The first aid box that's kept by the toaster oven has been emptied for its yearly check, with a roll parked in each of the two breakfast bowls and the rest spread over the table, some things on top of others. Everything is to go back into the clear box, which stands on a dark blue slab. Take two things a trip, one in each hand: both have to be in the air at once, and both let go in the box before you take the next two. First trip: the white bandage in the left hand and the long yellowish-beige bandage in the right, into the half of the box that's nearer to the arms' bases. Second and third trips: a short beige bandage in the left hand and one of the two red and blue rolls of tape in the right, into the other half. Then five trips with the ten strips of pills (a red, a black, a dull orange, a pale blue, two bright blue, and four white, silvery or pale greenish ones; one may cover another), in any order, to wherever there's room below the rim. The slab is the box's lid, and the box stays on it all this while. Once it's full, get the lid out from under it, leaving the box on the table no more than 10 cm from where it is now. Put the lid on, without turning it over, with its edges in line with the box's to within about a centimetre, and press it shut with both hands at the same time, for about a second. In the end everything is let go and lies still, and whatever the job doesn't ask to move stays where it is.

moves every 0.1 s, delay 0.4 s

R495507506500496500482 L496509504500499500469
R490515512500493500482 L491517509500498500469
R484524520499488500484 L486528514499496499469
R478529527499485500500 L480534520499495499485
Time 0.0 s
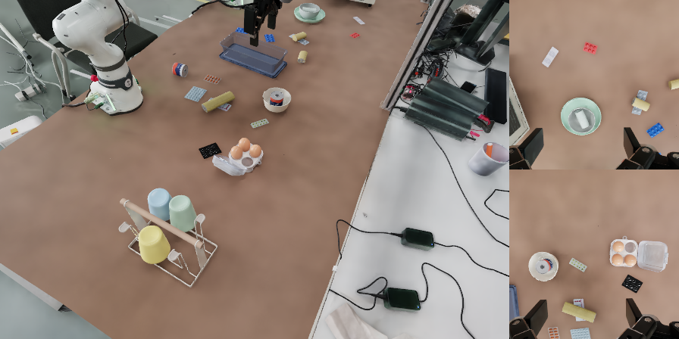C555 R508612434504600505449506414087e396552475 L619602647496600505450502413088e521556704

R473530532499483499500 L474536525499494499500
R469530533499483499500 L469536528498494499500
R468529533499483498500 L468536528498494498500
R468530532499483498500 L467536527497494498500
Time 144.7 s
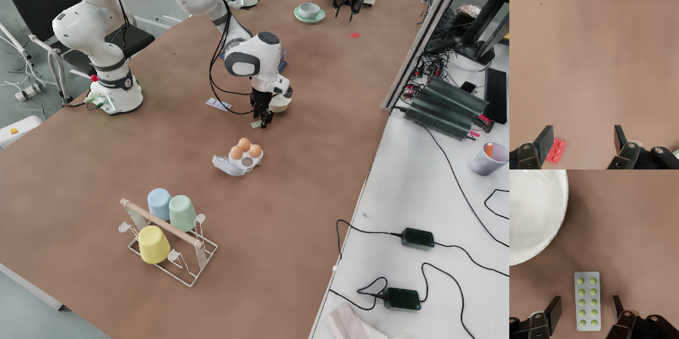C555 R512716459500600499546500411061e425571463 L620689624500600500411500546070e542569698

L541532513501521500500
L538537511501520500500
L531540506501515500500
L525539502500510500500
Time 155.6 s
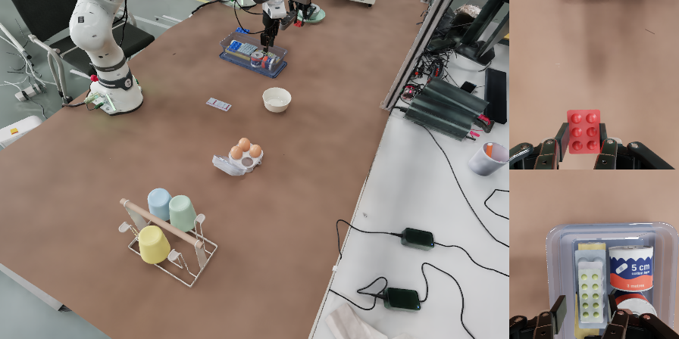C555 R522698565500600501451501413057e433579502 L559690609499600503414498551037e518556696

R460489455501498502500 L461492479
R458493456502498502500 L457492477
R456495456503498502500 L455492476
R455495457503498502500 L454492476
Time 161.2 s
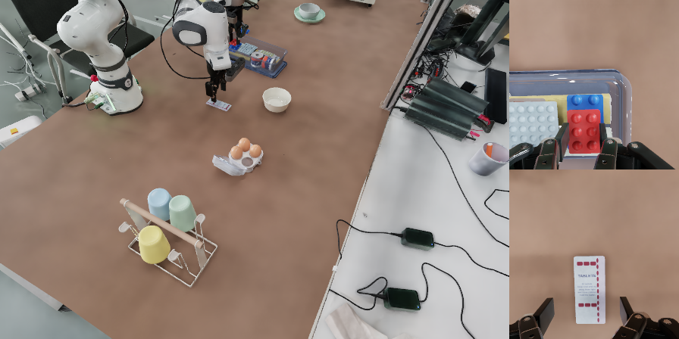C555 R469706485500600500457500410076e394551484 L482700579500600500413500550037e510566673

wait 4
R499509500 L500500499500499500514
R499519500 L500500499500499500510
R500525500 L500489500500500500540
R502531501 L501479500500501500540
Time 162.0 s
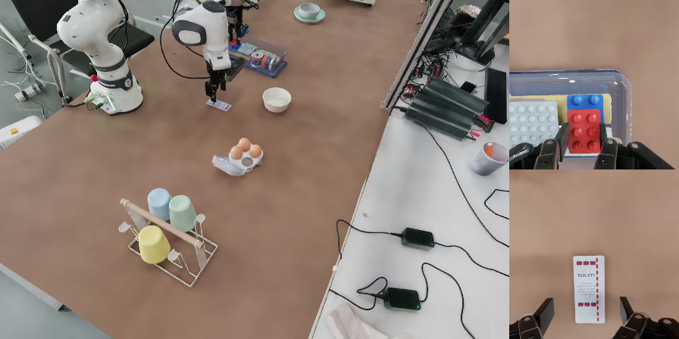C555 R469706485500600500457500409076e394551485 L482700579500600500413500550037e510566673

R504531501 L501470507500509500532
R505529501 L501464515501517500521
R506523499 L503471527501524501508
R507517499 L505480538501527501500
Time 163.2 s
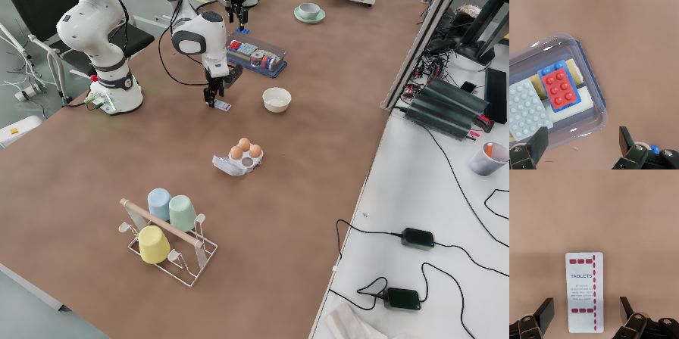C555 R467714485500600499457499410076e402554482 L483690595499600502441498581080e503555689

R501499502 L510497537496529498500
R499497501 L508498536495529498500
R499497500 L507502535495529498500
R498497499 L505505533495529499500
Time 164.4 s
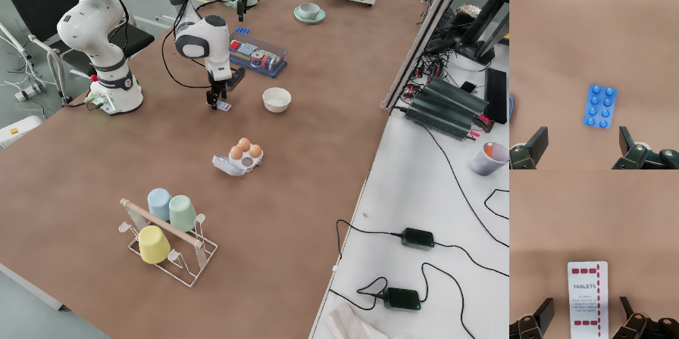C555 R469717486500600500457500410076e406555481 L490698631502600502519498598080e479550713

R496500500 L489529496500504504500
R497500500 L488525494500502505500
L487521493499501506500
L487516492499501506500
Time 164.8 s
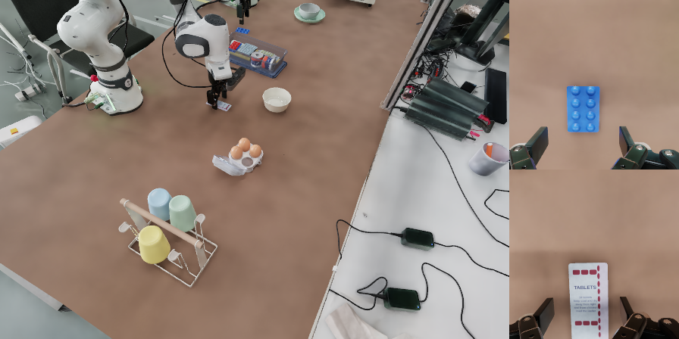C555 R470716485500600500457500410076e405555481 L493706637504600500531498595080e483550709

L488514491499501505500
L490513490499501504500
L490513490499501504500
L489512489499501505500
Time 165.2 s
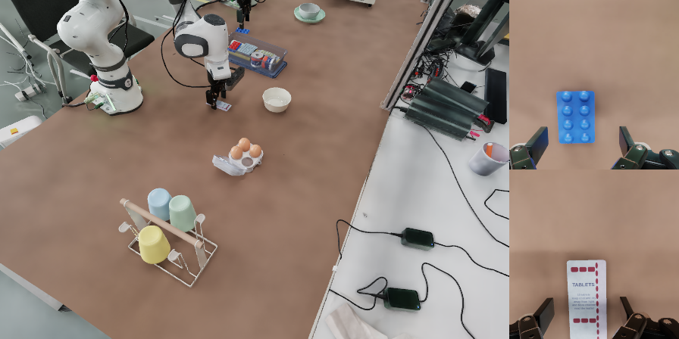C555 R469716485500600500457500410076e405555481 L492712638504600501532498595080e491551701

L487510488499501505500
L487508488499501505500
L487506488499501504500
L488504488499501504500
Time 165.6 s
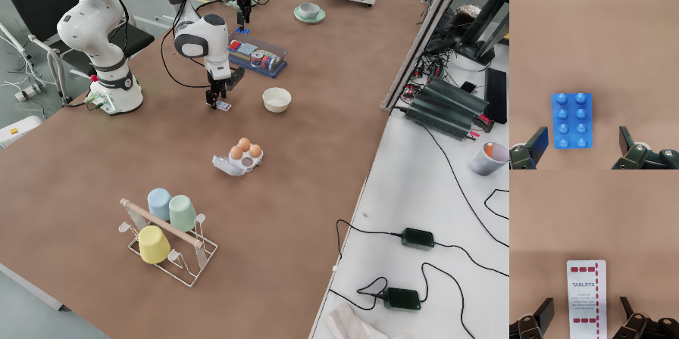C555 R469716485500600500457500410076e405555481 L493714638504600501532498595080e496552698

L489504489499501504500
L489503489499502504500
L490504491499501503500
L493504494
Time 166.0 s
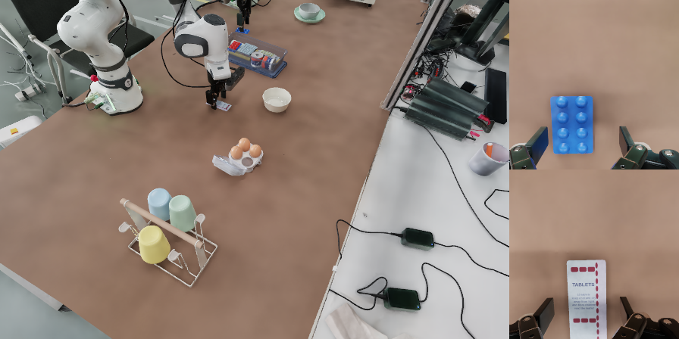C555 R469716485500600500457500410076e405555481 L492715638503600501532498595080e498552696

L496503497
L498501499
hold
L502498500
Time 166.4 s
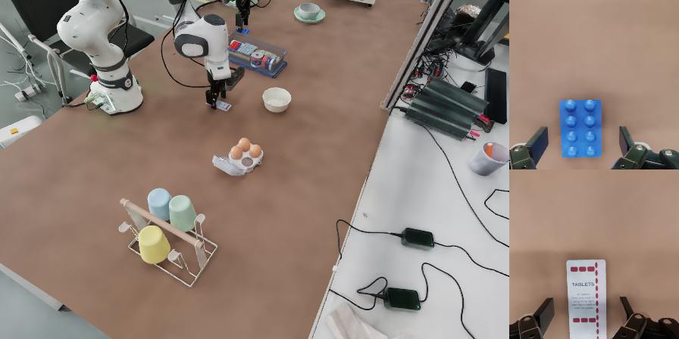C555 R469716485500600500457500410076e405555481 L490716636501600500533500594080e500553694

L503498500
L503498500
L503498500
L503498500
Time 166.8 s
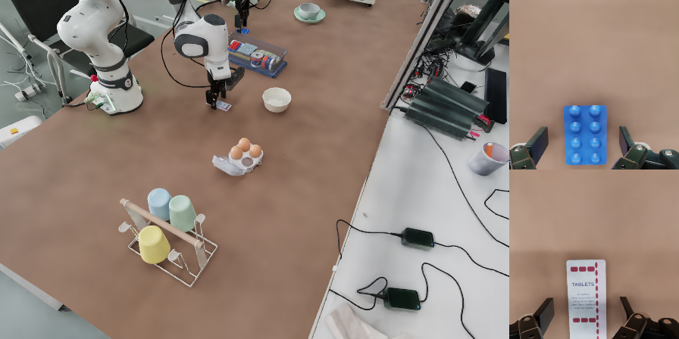C555 R469716485500600500457500410076e405555481 L489717635499600500533500594080e502554692

L503498500
L503498500
L503498500
L502498500
L502498501
L502498501
L502498501
L501498501
L501499502
L500500503
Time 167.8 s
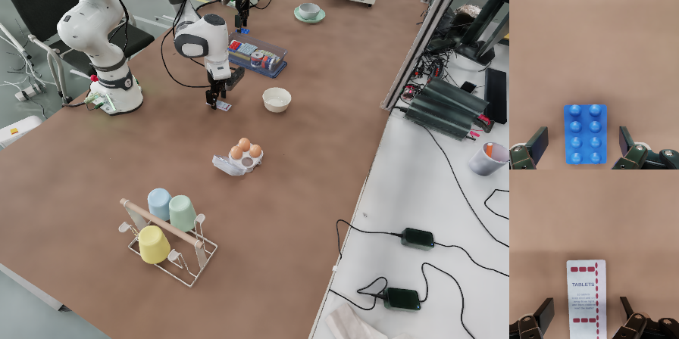C555 R469716485500600500457500410076e405555481 L489717635499600500533500595080e502554692

L499500503
L499501504
L499501503
L499500503
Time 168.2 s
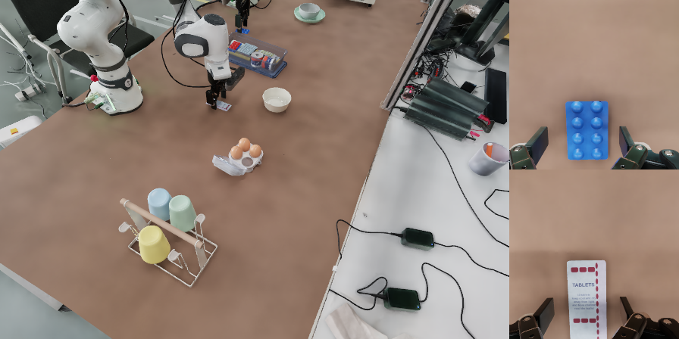C555 R469716485500600500457500410076e405555481 L490716635500600499533501595080e501554693

hold
hold
hold
hold
L501501500
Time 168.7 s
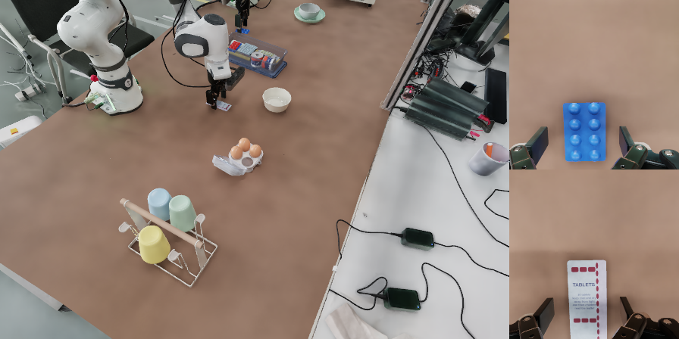C555 R469716485500600500457500410076e405555481 L489716636500600500533500594080e501554693

L501502500
R500500500500501500460 L501502500501500501460
R500500500500501500460 L501502500501500501460
R500500500500501500460 L501502500501500501460
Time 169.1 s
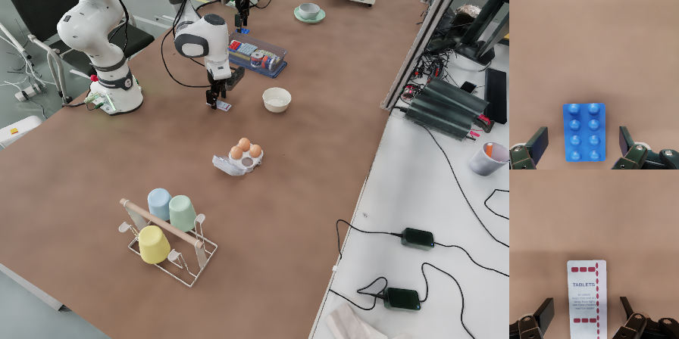C555 R469716485500600500457500410076e405555481 L489716636501600500533500594080e501553693

R500500500500500500460 L500502500501500501460
R500500500500500500460 L500502500501501501460
R500500500500500500460 L499502500501501501460
R500500500500500500460 L499502500501501501460
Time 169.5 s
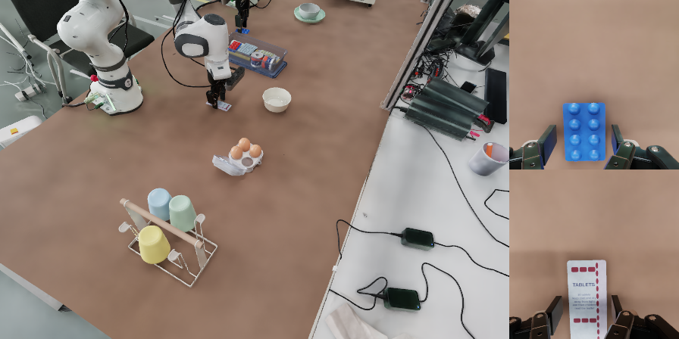C555 R469716485500600500457500410051e405555481 L490716636501600500533500594056e501553693

L499502500501501501460
L499502500
L499502500
L499502500
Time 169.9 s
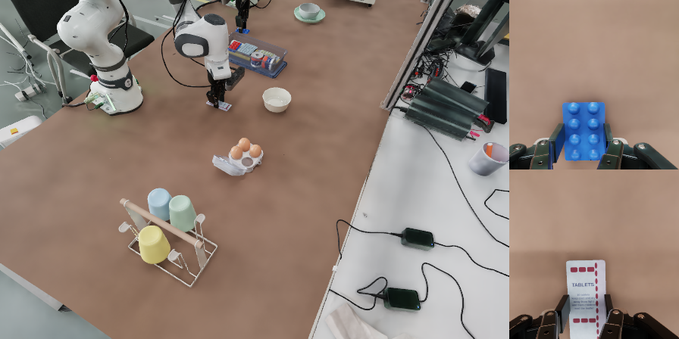C555 R469716485500600500457500410043e405555481 L490716636501600500532500595047e501553693

L499502500
L499502500
L499502500
L499502500
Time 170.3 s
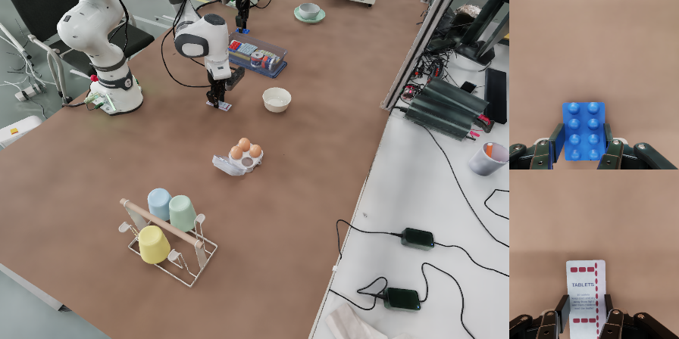C555 R469716485500600500457500410043e405555481 L490716636500600500533500594047e501553694

L499502500
L499502500
L499502500
L499502499
L499502499
R500496500 L499489500500497501490
R500493500 L499475500500495501490
R500487500 L499464499500489500490e433488551
R500482500 L504453498498483496490e421488565
R500478500 L509445493497477493490e416490573
R499475499 L510440487496475490490e420495576
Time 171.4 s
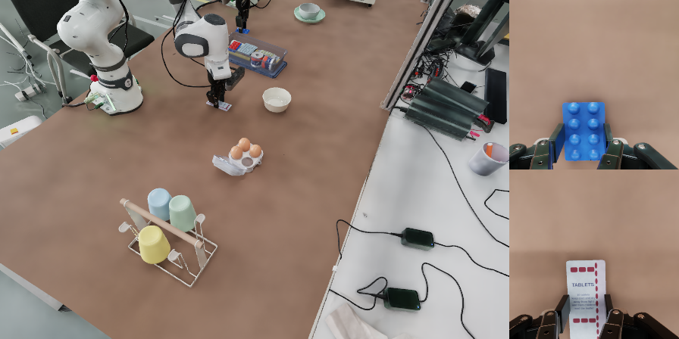C555 R469716485500600500457500410043e404555481 L489716636498600501532499595047e499553694

R499473499 L509441480496475490490
R499472499 L507446476496474491490
R499472500501500499490 L505455471496472493490
R500473501 L501462467497472494490
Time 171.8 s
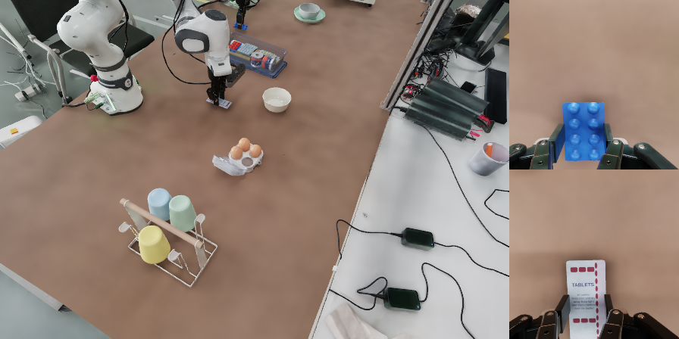C555 R469712486499600499456499410043e401553483 L487709636492600505515496599047e489551702

R501474504 L500470463497471495490
R502474506 L501475460498471496490
R504475509 L503481458498472496490
R506476511501500499490 L503485457499472496490
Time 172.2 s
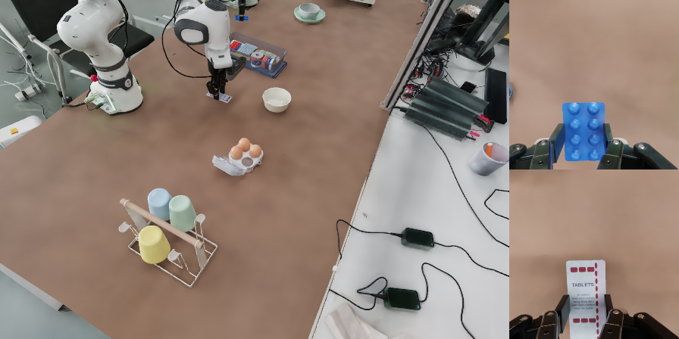C555 R470704486499600499455499411043e393551485 L487695630497600503487497599047e476551715

R508478514 L500491455500472497490
R510480517 L498495454500472498490
R511483520 L496497452499472500490
R512484522 L494497450499472501490
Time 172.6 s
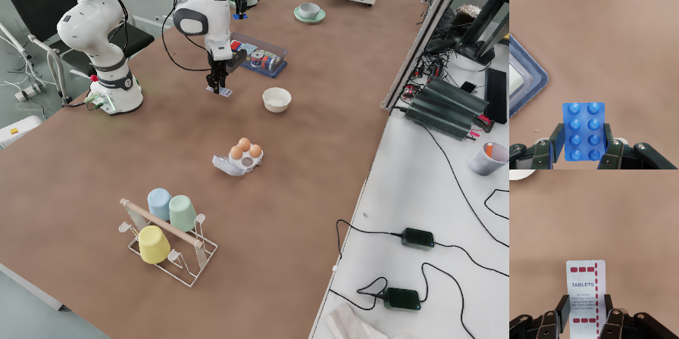C555 R471698487499600498455498411043e387550487 L486690621498600501463498593047e475551713

R513487523502502500490 L492497449498472502490
R513489524503502500490 L489497448498472503490
R514491524503502500490 L487499448498473504490
R515493525 L489501449499474503490
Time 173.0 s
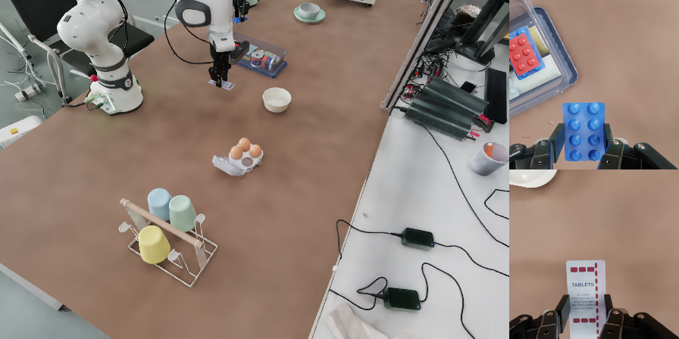C555 R473692491500600498456498410043e384549489 L487689610502600502439500579047e483551704

R515497525 L489508449499481501490
R514500524 L490513448499489499490
R513503521 L491514453499494498490
R514505522 L492521461499497498490
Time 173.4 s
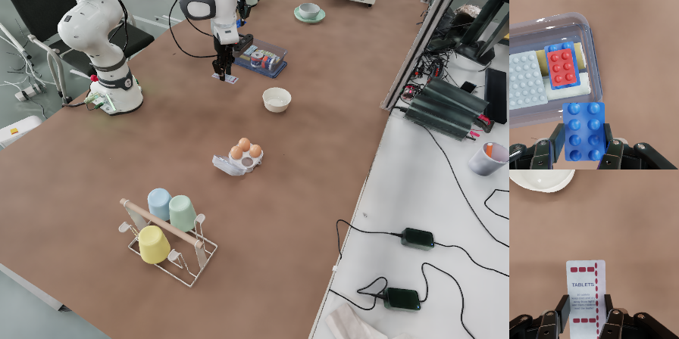C555 R477689496500600498455498411043e384549490 L485688598500600501420499560047e503554693

R516506523 L495527468498497497490
R518506525502501501490 L497527477498498497490
R519506525 L498525483497498497490
R519506525 L498515485496498497490
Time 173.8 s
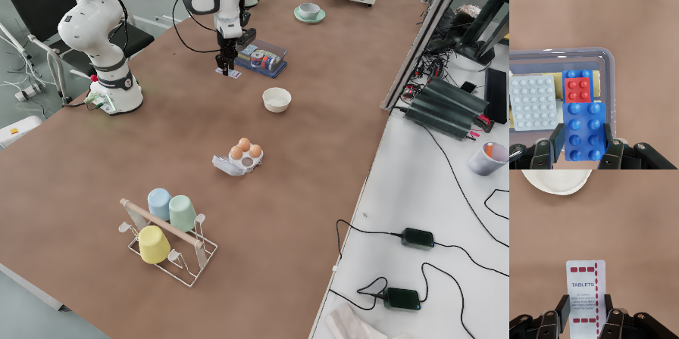C555 R479687501501600498454499411043e384549490 L483691586497600502414497551047e513561682

R519507523 L498506486495498496490
R520507523500501501490 L499500486495498496490
R520507523 L499496486495499495490
R520507523 L499496486495499495514
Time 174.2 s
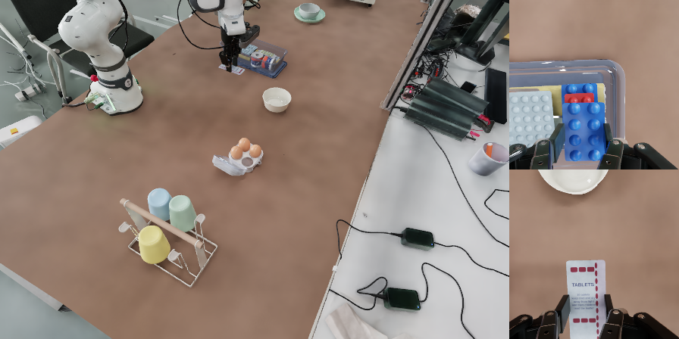C555 R483686509501600500453500412043e388550490 L482700583496600505414494550047e517567674

R520507523 L499497487495499495510
R520507523 L500482491496498496534
R520508523 L503468496497498498530
R516508517 L506469499498498498523
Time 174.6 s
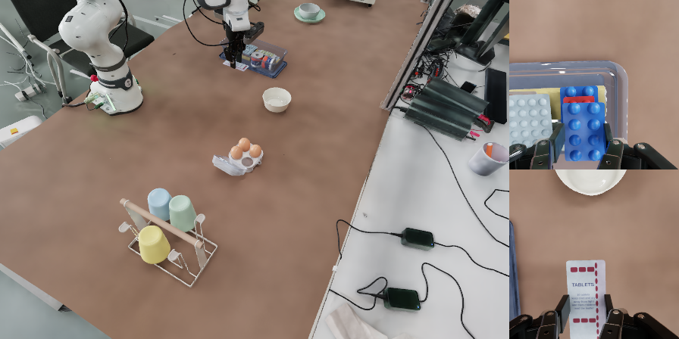C555 R487686514501600499452500412043e392551490 L482701582496600504414495550047e518568673

R515508515 L520468511500498498511
R514508514 L531471523
R514507514500500501490 L536474529
R514507516 L542481535
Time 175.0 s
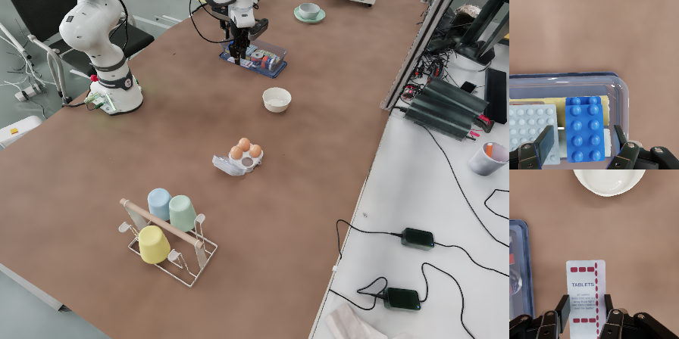C555 R491686520501600499452500413043e397552490 L481698578499600500414499550075e517568673

R515507517 L544487540
R515508516 L543491541
R515508516 L543493541
R515509516500500501490 L543494539
